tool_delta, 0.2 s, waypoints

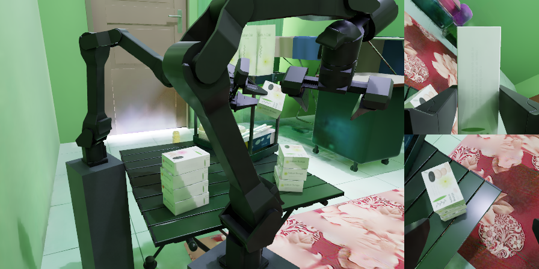R 266 136 577, 23 80 55, 87 9 -48, 86. L 156 140 747, 97 23 0, 18 -79 -59, 30. Camera 373, 0 31 95, 100 0 0

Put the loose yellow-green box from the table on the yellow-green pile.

R500500500500500500499 L463485535488503457493
